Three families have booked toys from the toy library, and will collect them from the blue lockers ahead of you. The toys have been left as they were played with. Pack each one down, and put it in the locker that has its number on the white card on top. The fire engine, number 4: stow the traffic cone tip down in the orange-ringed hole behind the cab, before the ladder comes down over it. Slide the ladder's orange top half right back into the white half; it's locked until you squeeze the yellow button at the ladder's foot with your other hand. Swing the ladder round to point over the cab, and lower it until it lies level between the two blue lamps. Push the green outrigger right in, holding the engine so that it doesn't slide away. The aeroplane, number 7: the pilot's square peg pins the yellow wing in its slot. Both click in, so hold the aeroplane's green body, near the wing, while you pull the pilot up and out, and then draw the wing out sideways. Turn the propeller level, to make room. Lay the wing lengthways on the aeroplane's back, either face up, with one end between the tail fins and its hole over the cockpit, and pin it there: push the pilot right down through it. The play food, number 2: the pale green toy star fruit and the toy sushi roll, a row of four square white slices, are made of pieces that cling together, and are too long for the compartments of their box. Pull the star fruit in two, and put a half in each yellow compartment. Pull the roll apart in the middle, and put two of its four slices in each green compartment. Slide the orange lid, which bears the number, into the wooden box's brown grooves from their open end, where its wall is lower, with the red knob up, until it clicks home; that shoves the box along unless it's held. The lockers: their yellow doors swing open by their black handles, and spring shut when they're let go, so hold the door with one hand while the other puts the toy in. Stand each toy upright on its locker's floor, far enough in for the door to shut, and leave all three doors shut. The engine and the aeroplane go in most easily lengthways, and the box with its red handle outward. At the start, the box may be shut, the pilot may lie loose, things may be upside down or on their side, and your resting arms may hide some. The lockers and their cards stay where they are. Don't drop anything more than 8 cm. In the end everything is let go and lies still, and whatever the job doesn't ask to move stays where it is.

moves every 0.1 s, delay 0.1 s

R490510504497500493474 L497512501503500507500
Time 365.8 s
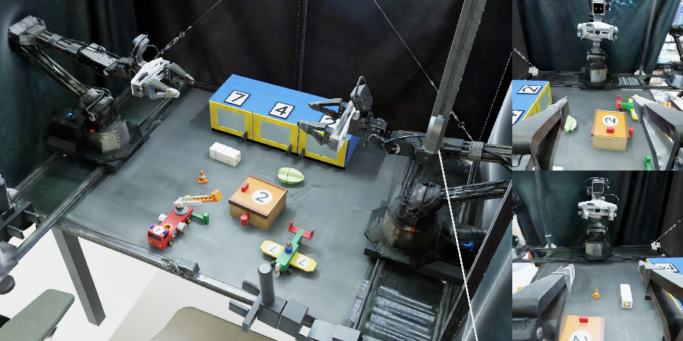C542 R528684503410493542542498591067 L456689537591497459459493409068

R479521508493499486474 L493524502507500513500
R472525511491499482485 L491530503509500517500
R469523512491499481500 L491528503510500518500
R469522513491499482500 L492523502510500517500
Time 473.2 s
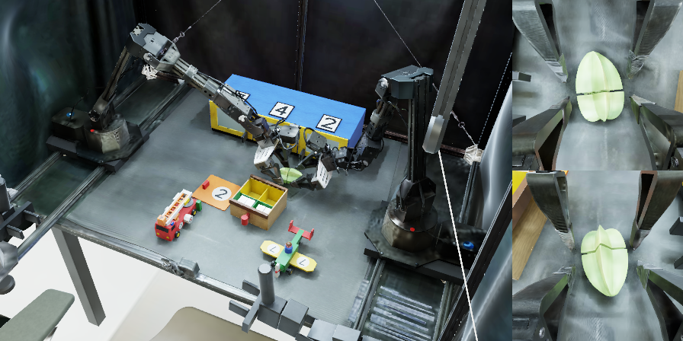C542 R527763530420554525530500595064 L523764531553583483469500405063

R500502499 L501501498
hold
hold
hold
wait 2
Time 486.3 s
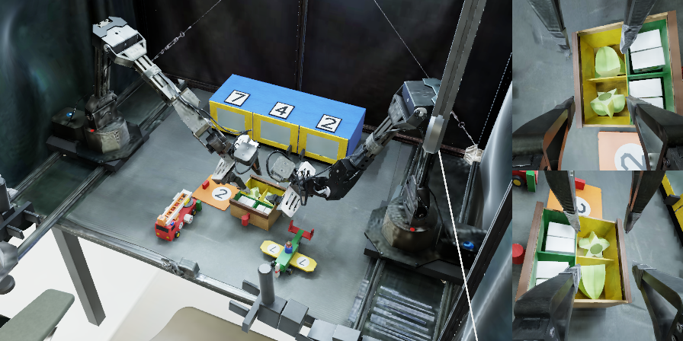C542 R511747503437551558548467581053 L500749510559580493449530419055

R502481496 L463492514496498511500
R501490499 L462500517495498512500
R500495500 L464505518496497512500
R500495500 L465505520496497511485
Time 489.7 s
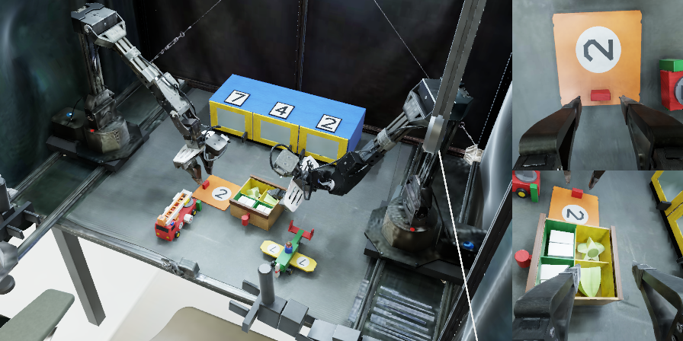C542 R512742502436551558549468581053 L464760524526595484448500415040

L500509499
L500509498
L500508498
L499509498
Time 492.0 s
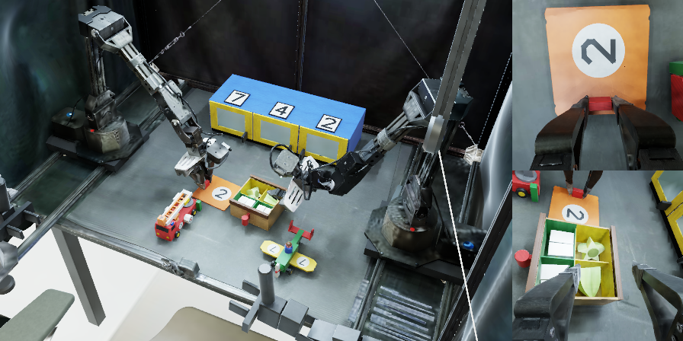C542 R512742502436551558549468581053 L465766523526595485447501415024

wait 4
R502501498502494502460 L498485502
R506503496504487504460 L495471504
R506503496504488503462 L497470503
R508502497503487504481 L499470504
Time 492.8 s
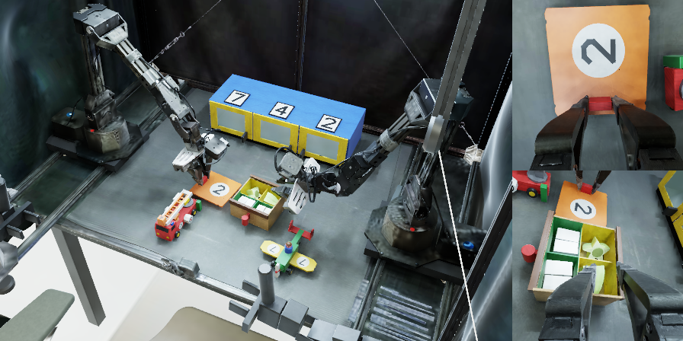C542 R513743500429547552541468585004 L462760524525596485447501415024

R508502495501485505500 L500468504500501500490
R511504495498485505500 L510474497
R511504494496485504500 L520483492
R511504493494486503500 L518491493
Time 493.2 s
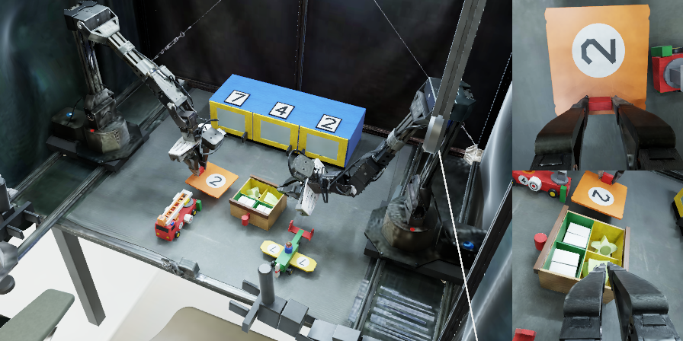C542 R515744498419543540530472591000 L462753524524596485445501416024

R511505493493486502500 L513495497
R512506492491487501500 L509496499
R512506492491488500500 L508496500
R512507491491488498500 L507497500
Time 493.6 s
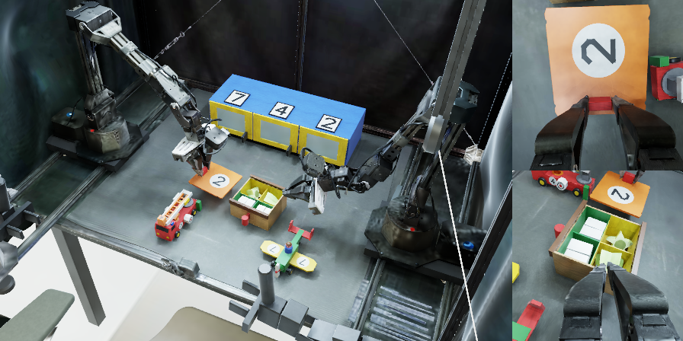C542 R519746495412544519514485598000 L464752523524596485445500416024

R512506491490487496500 L507497500
R511506492491487495500 L506497500
R509506494493486494500 L504498500
R499505497497490496500
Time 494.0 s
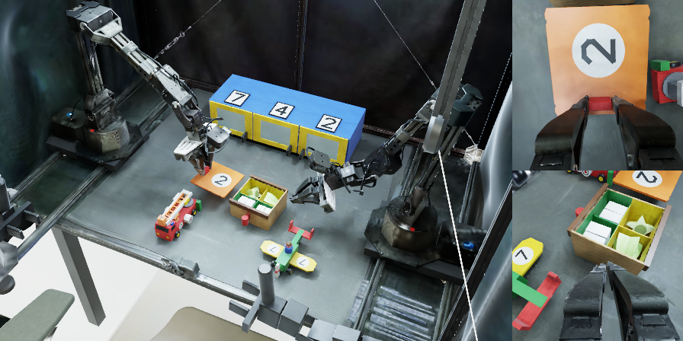C542 R523749492414550502500496600000 L465752523525596485446501416024

R494505500500495498500
R491505500
R491504500500499500500
R491504501
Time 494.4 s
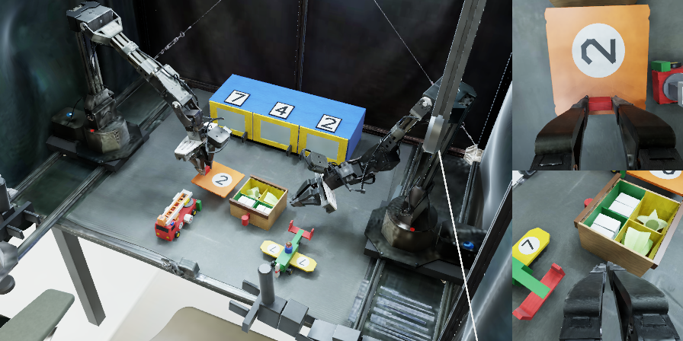C542 R523751491416554495493499600000 L466752523525596485446501416024

R490503502500499501500
R491501502
R493500502
R494498503
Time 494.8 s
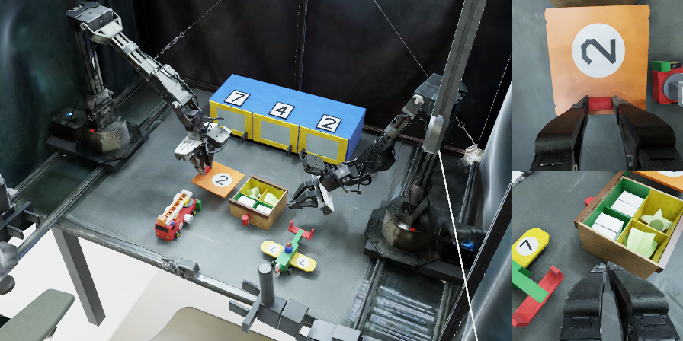C542 R522753491416554494493499600000 L466752523525596485446501416024

R495497502
R496498501
R496498502
R496498502
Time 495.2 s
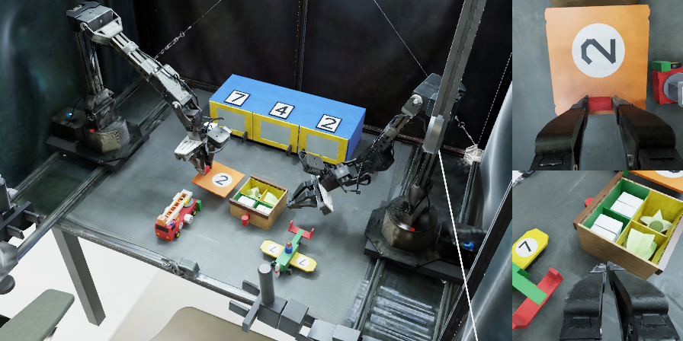C542 R521753491416553494493499600000 L466752523525596485446501416024

R498499501
hold
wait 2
R497503499 L501500499
R494505500 L503499497500499499490
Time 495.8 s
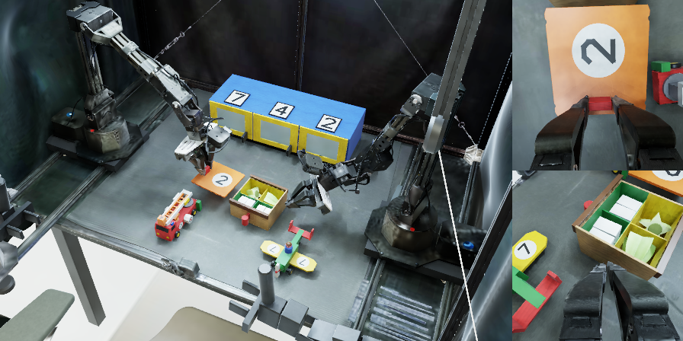C542 R520752491415553494493499600000 L466751523525596485446501416024

R493507499 L504499496
R496505500 L502500497
R496504500 L501500496
R496505500 L501500495
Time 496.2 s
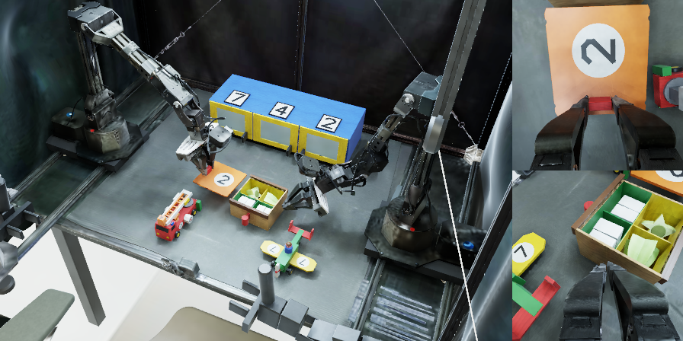C542 R518754491415553494492499600000 L467751523526595485447501415024

R495506500 L502500495
R495506500 L502500494
R497504500 L500500495
R499502500 L499500496
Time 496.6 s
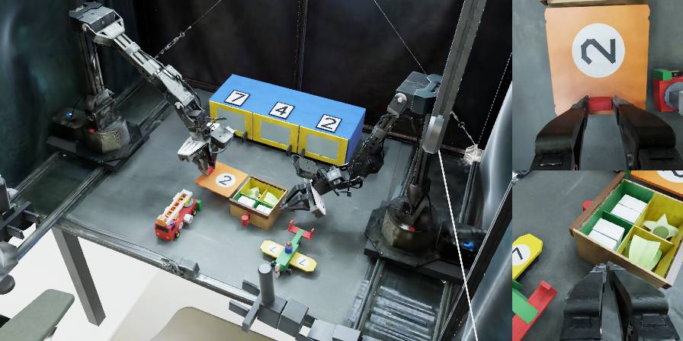C542 R516756491415553494492499600000 L468751522526595485447501415024

L498499497
L498500497
L498500497
L498500498
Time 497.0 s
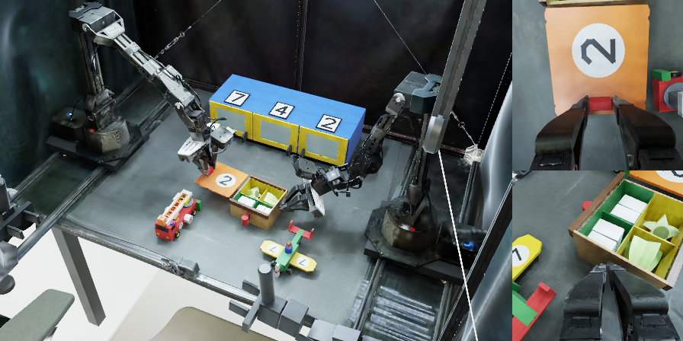C542 R516756491415553494493499600000 L468751522526595485447501415024

L499500499
hold
hold
L501500498500499500490
L503499496
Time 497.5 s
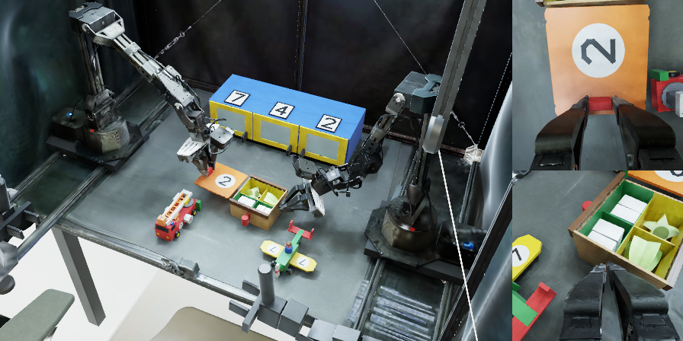C542 R516756491415553494493499600000 L468751522526595485447501415024

L505500495
L507499495
L508499496
L507500495
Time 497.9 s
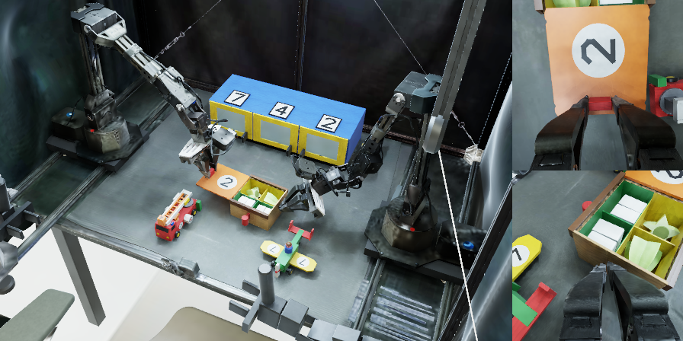C542 R516756491415553494493499600000 L470751520526595485448501415024

L505500497
L503499498
L502499499
hold
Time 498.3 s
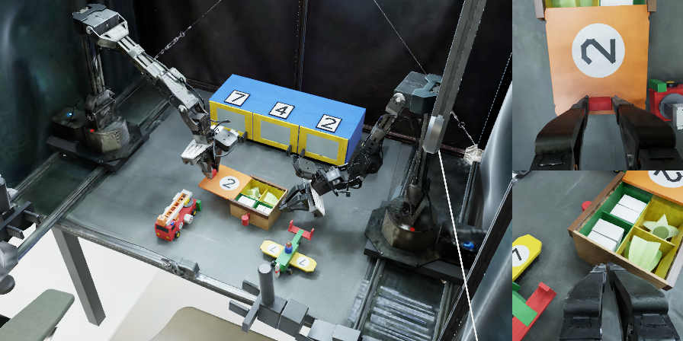C542 R516756491415553494493499600000 L471751519526596485448501415024

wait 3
L509499495
L516499491
L520500488
L521500488
L521500488
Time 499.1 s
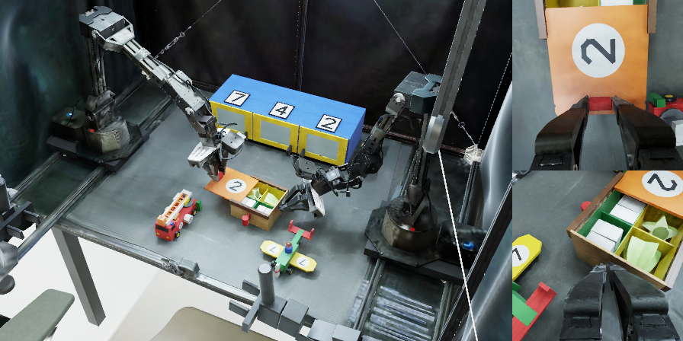C542 R516756491415553494493499600000 L476751516526595485448501415024

L521499488
L521499488
L521499488
L520499488
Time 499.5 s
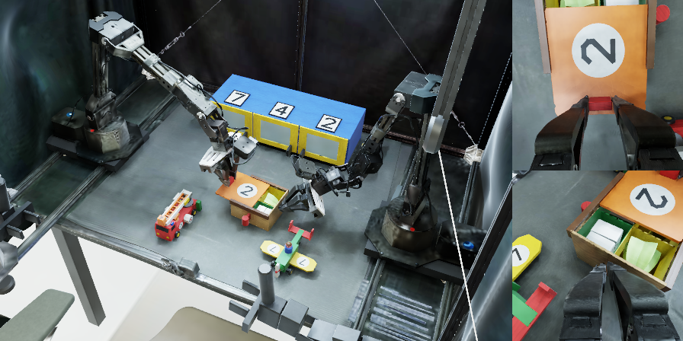C542 R516756491415553494493499600000 L485751511526595485448501415024

L517500490
L513499492
L510499494
L509499495
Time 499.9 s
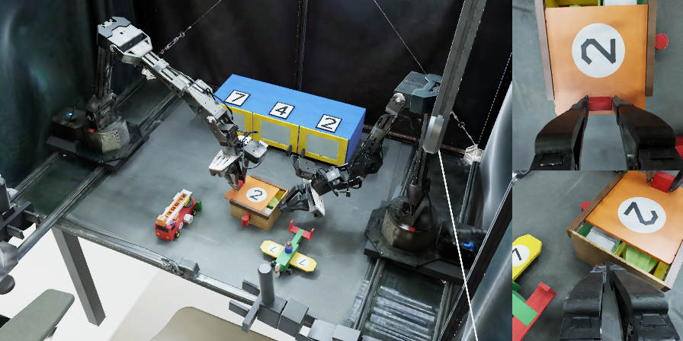C542 R516756491415553494493499600000 L490751508526595485448501415024

L508499495
L506499497
L506500497
L506500496
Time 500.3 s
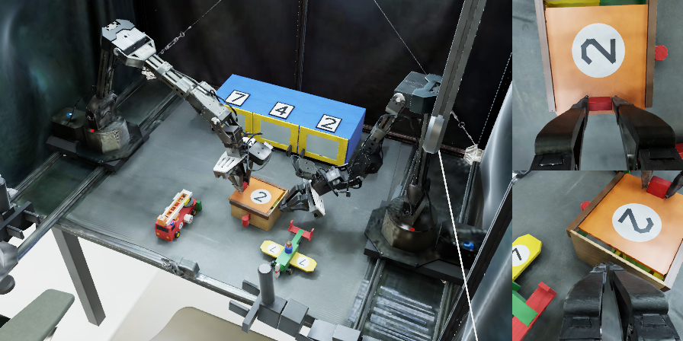C542 R516756491415553494492499600000 L493751506526595485448501415024

L507500496
L504500498
L502499499
L502499499
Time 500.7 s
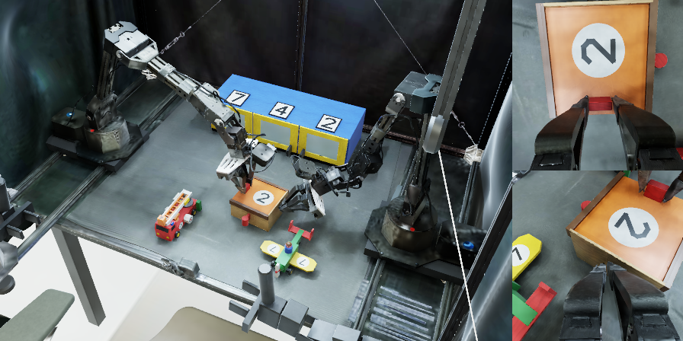C542 R516756491415553494492499600000 L495751505526596485448501415024

L502499499
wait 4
L502500499
hold
hold
L501500499500500500514
hold
hold
L501498500500500499491
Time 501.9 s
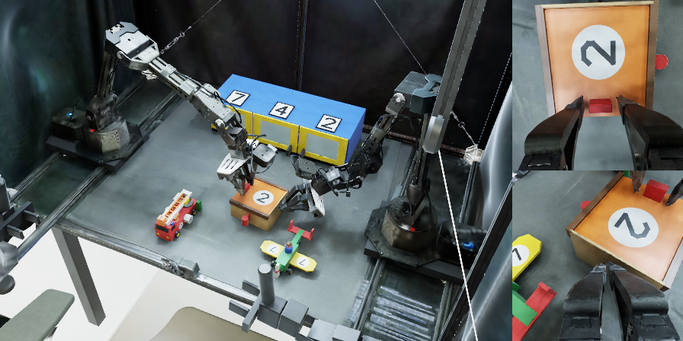C542 R516756491415553494493499600000 L495752505525596486448501415035

L500499500500500499490
L500499500500500500494
hold
hold
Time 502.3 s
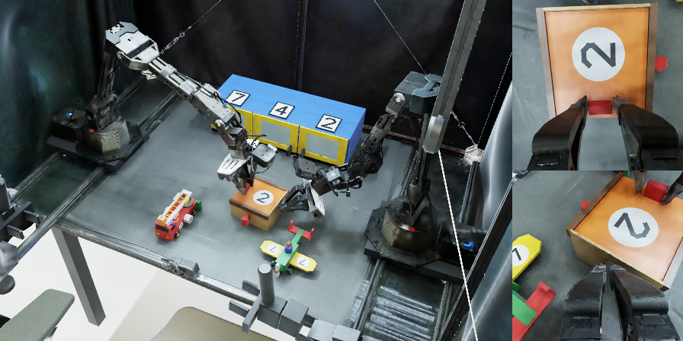C542 R516756491415553494493499600000 L495752505526595486448501415027

hold
R509489500 L498489501
R518477500 L495479502
R523474504500503498500 L497469500499498497500
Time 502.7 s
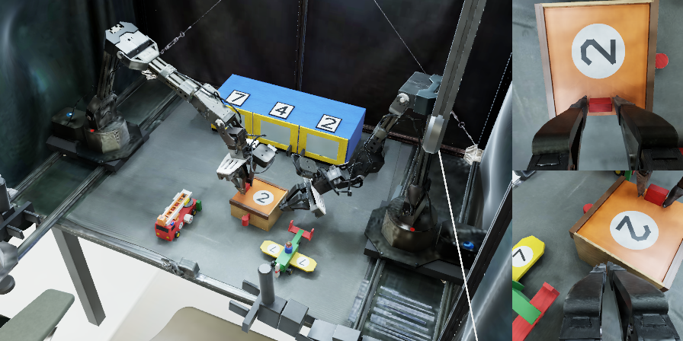C542 R517753491415552494492499600000 L494751505525596486448501415027

R523478508501506497500 L498465499499497496500
R517488515502511495528 L498476494499493492500
R512496521502516493528 L498486489499490488500
R508500523499519492520 L496497486499489486500
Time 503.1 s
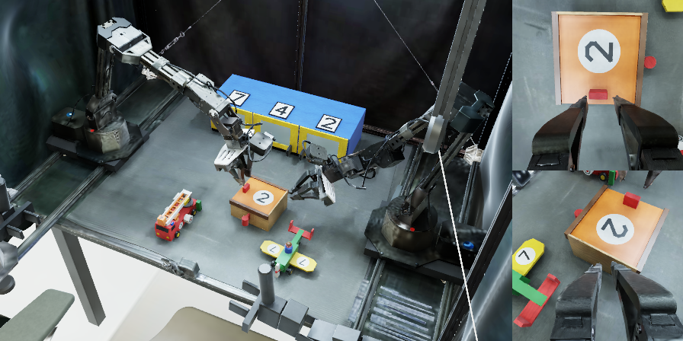C542 R523746495416554503502498600017 L494742504532594487455503411027

R505499522497521492500 L495503487500488485500
R503498524497521493500 L495506488501489485500
R501495525496521494500 L495506490501490486500
R501494525495521495500 L495506491501490486500
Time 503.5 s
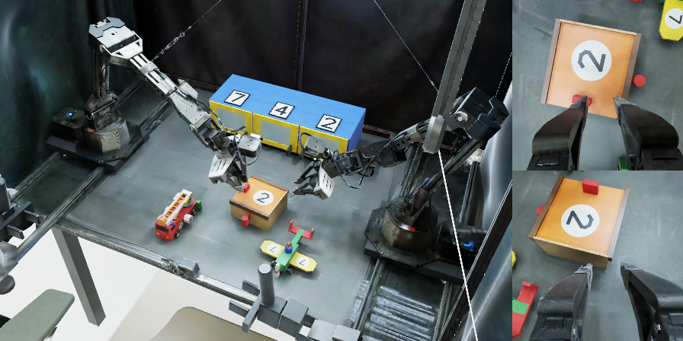C542 R526746503425563521527501596028 L493743498549587493472508404027

R500493524495521495500 L495506492501490487500
R500494523495520495500 L494508491502490487500
R500494523495520495500 L495511491503489487500
R500494522494520495500 L494513491504488486500
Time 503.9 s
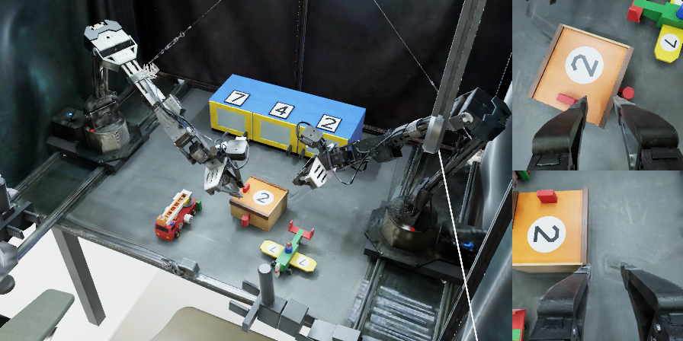C542 R528745511436569534552505585028 L492743494564577499489508401027

R500494521493520495500 L494514491504488486500
R499495519492521496500 L495512491504487486500
R499497519492522497500 L496510490504487485500
R499498518493521497500 L498507489502486484500
